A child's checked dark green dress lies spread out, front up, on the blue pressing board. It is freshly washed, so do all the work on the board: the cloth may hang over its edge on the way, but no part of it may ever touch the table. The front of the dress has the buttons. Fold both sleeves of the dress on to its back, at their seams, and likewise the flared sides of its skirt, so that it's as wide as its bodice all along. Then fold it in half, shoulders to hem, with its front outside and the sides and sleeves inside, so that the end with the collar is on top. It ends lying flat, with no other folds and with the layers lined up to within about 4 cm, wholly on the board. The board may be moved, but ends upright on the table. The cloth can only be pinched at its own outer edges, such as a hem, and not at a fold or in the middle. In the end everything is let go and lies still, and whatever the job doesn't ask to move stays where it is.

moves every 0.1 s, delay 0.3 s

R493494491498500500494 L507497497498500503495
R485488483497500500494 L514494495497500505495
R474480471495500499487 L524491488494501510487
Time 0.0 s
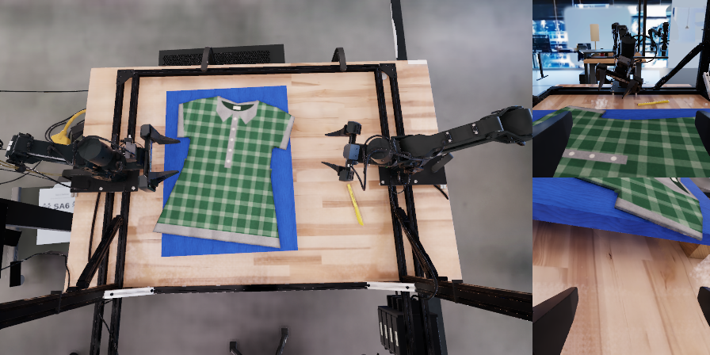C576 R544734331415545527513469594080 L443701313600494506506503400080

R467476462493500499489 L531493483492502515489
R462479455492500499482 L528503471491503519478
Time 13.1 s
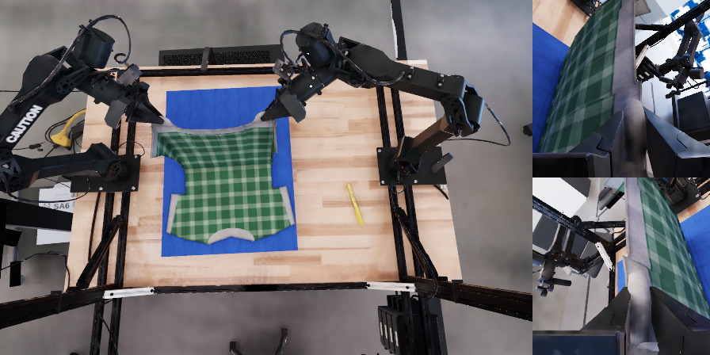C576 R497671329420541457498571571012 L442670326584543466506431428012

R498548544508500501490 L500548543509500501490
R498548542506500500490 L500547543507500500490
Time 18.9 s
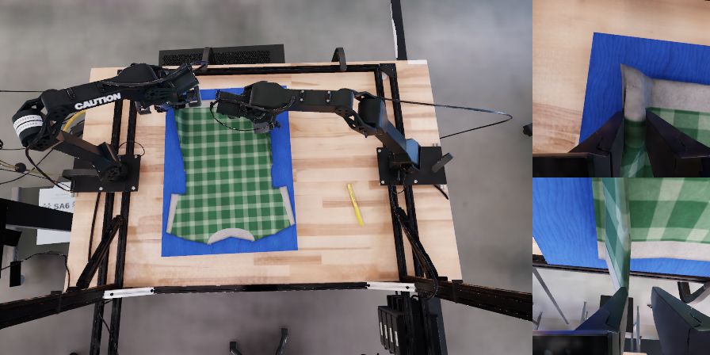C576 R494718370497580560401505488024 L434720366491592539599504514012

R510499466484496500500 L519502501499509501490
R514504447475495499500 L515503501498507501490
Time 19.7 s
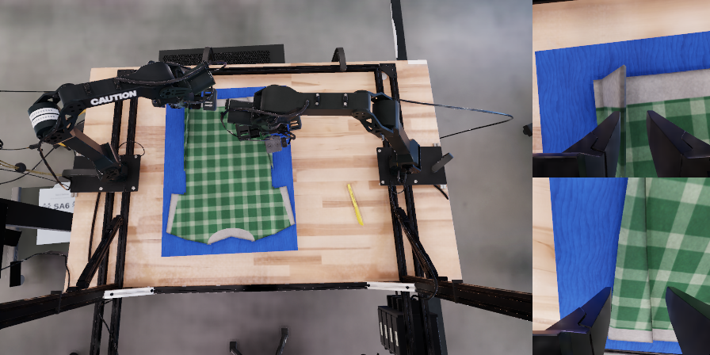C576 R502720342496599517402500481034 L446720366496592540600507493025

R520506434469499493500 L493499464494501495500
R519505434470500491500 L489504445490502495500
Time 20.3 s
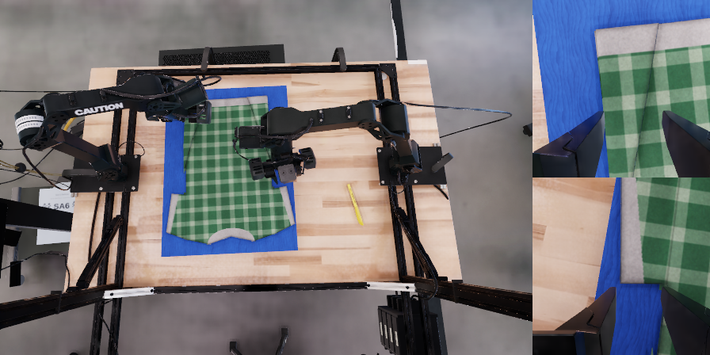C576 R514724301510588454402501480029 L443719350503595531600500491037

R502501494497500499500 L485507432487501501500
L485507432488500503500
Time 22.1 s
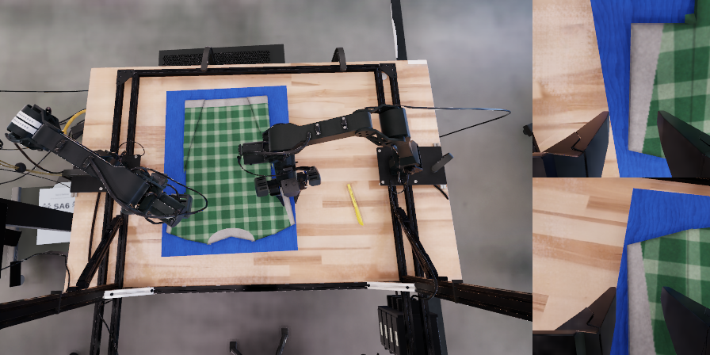C576 R518727288515576437402503480029 L430728282495600495599505491030

R501504500500499499471 L500503500500500500470
R500500500500500500483 L500500500500500500482
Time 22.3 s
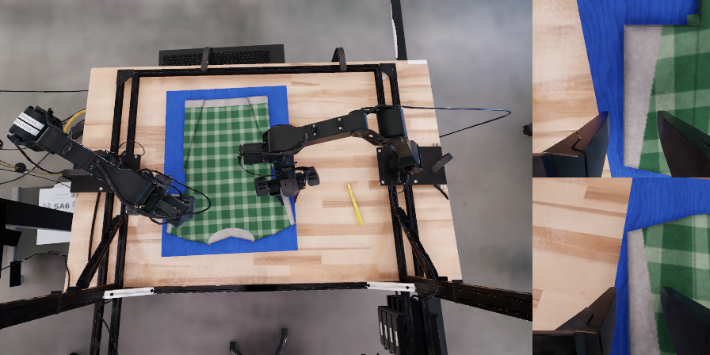C576 R518731289515576437402503480029 L431732282495600495599505491030

R500501500500500500489 L500500500500500500489
R501501500500500499489 L500500500500500500489
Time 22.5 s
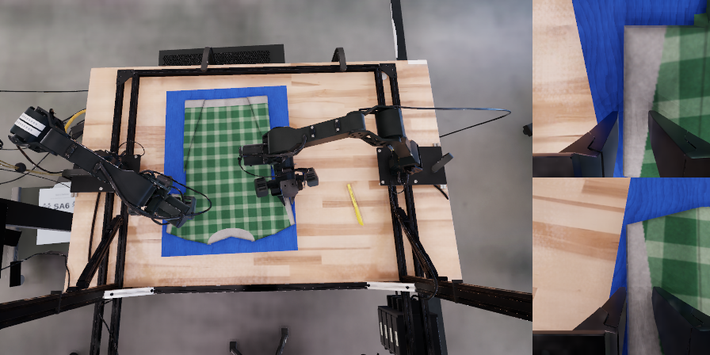C576 R518733289515576437402503480014 L431734282495600495599504491015

R500500500500500499489 L500500500500500500489
R497489500497501500490 L503488500497499500490
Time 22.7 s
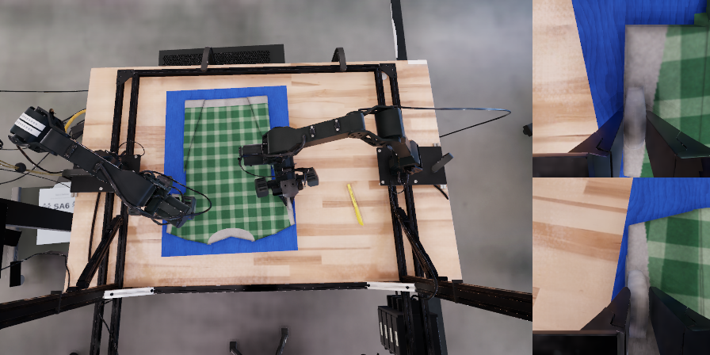C576 R518733289515576437402503480012 L431734282495600495599505491012

R494478500494502499490 L506477500493498500490
R486468500492505499490 L515468501491495500490
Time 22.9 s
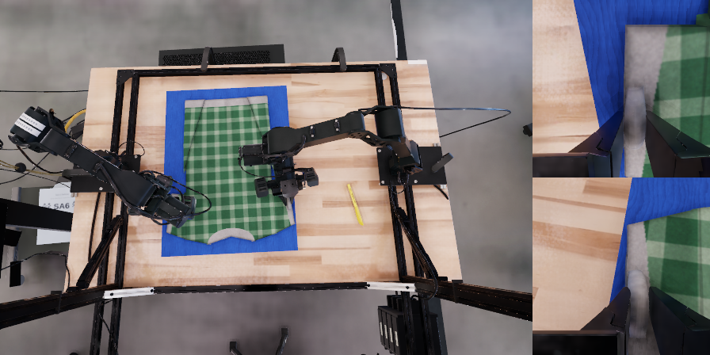C576 R518733289516576437402503480012 L431734282495600495599505491012

R479465499492507499490 L520466501492493501490
R470473498494509499490 L531473501494491500490
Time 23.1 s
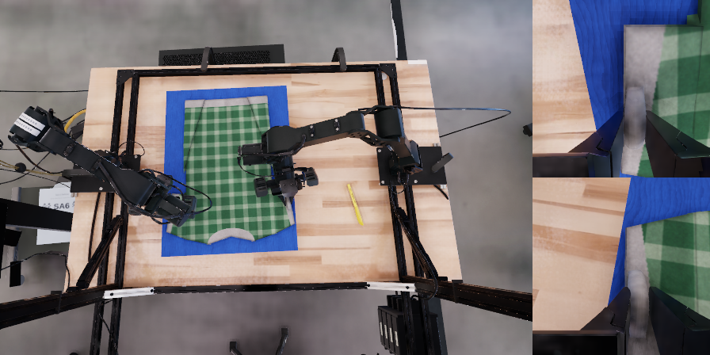C576 R517731289515574435402503480012 L432731282496600493600504492012

R463483498496510499490 L537483501497490500490
R465495498499509498490 L536494502499491500490
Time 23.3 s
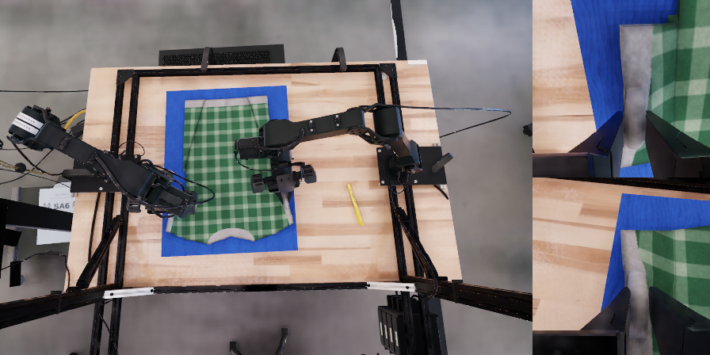C576 R514724289513571430401502484012 L435725282495599487600504496012

R468501498501508499490 L532501501501492501490
R483503499501505499527 L517503501501496501527
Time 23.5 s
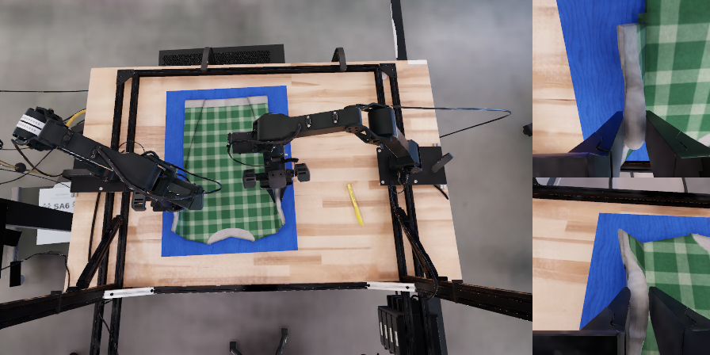C576 R507719288509568427401503490012 L441720283496598483600504502012

R494501500500502500527 L506500500500498500527
R500498500500500500521 L500498500500500500522
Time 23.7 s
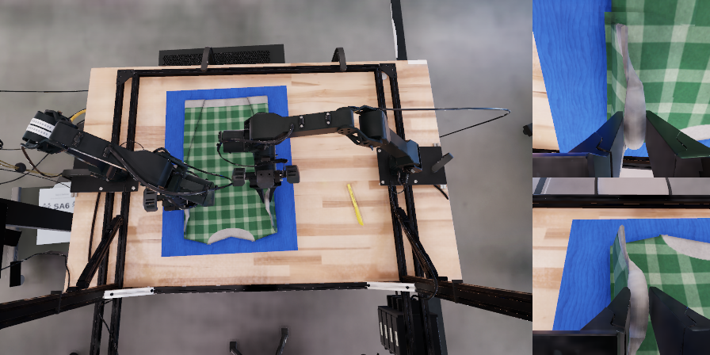C576 R500718288505567426400503496012 L448719283497598482600504508012

R500496500 L499497500
R500498493507506497500 L500497497502509495500
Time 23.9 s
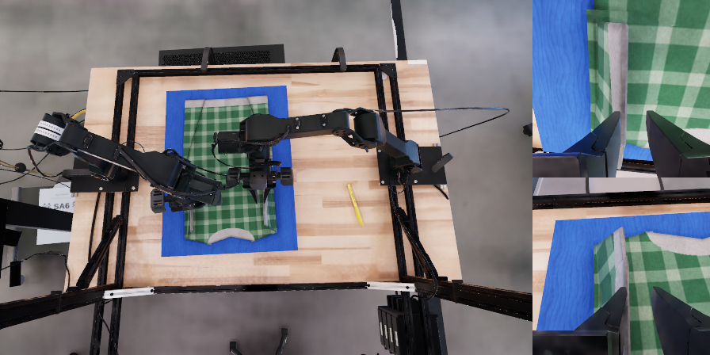C576 R497719287503568427400504500024 L451720283497598483599505511024

R500501487514513493500 L500498493504518491500
R500505481519524492496 L501502489507529486500
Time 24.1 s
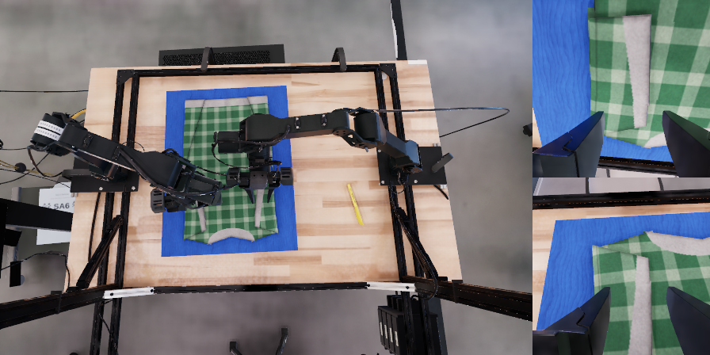C576 R497718287503568427400504500037 L451719283497598483599505511037

R500508478521530493500 L501504487509534484500
R499510476517535497493 L501506486510536483495
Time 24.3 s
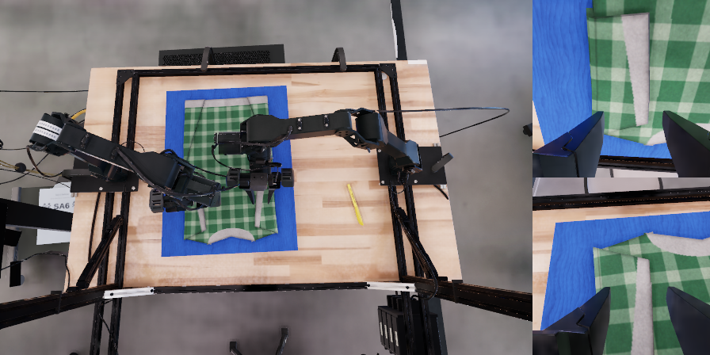C576 R497718286501572431400506505037 L451719282499599484600501503037

R499510477513537501500 L501506486511535482495
R499509478506539506500 L501506486512535482494
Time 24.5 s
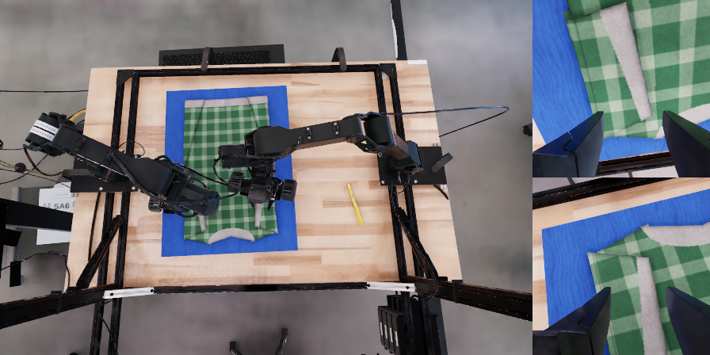C576 R498719282494581442403510523035 L451719279506599488598492482037

R499508480502539508500 L502505486512535483500
R499507480496537510500 L501505485513535483500
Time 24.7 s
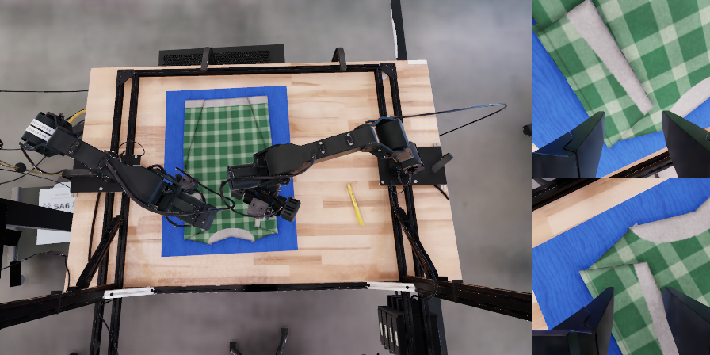C576 R498721277483588455412507547031 L451720276515599492589483457035

R499507481492536511500 L500506485514534483500
R499506486491528510500 L501505484515533482500
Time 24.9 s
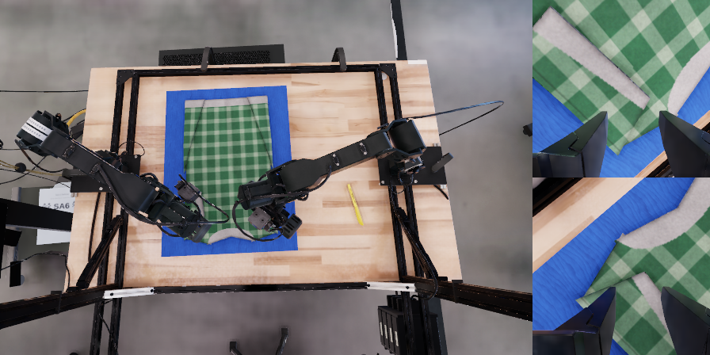C576 R497723272468588466427500569029 L451721272525597495572478435032

R500503489492521508500 L502506484516533482500
R500501495496510504500 L501506485517532482500
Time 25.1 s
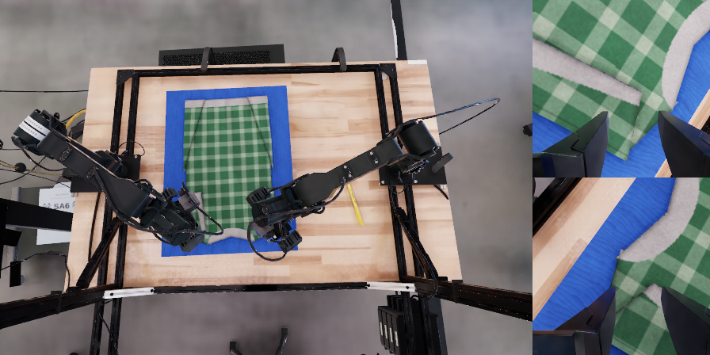C576 R497725268454584473447498585029 L451722269535594496551477417031

R500501498499503501500 L501506485518531482500
L501504487514524485500
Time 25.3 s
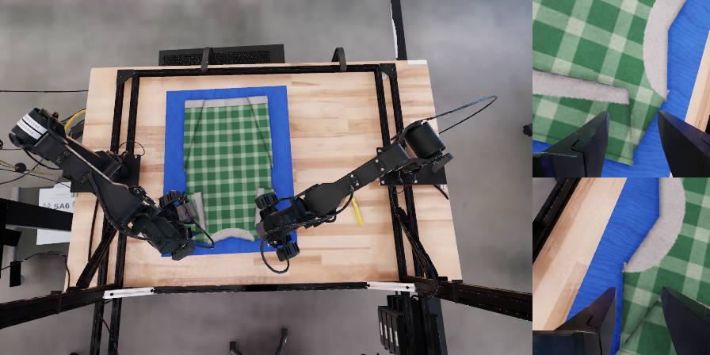C576 R496726265443579478464500593029 L450723265545589496528482406031

L500503490511518489500
L500502495506509494500
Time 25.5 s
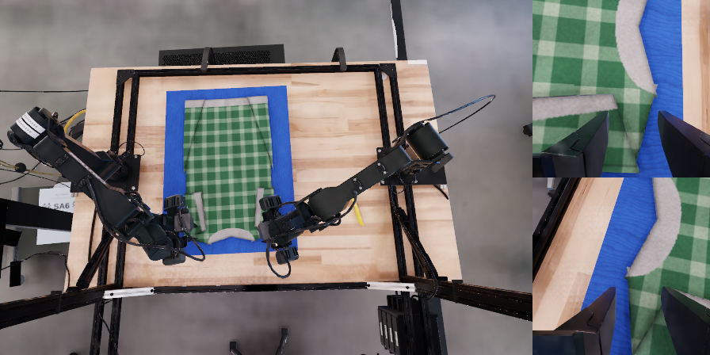C576 R496726264440577480470502595029 L450725262554584494503491400031

L500501499502503498500
hold
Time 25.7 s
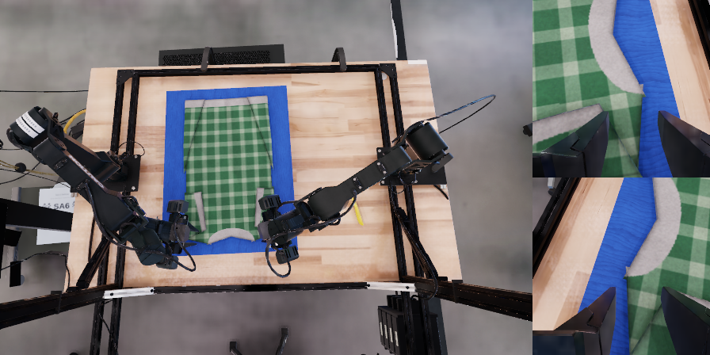C576 R496726264440578480469501595029 L450726260561579492486501401031

hold
hold
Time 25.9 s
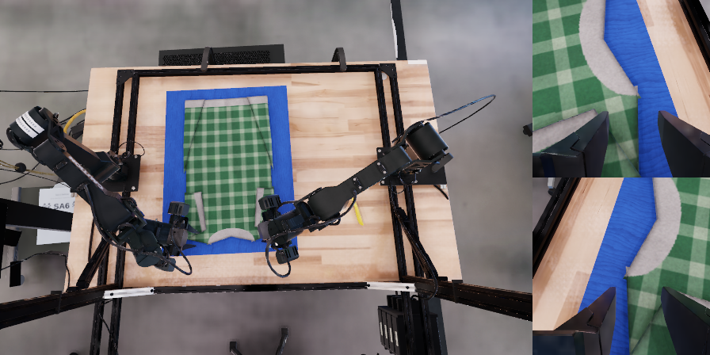C576 R496726264440578480469501595029 L450726259563577492481505402031

hold
hold
